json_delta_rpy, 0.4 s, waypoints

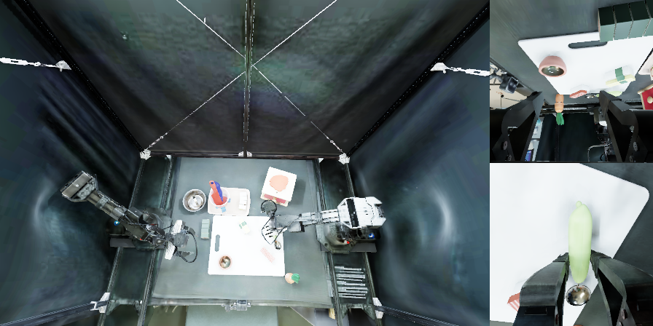R -9 -149 35, 0 -2 -100, 31 -95 2, 21. L -82 216 145, -12 -70 -70, 99 -17 0, 62. Camera -169 8 1127, 44 -1 -90, 2 -100 2

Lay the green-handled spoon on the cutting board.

{"right": {"position": {"x": 1.4, "y": 2.5, "z": -15.0}, "rotation": {"roll": 0.0, "pitch": 0.0, "yaw": 0.5}, "grip": 0.00}, "left": {"position": {"x": 0.0, "y": 0.0, "z": 0.1}, "grip": 1.00}}
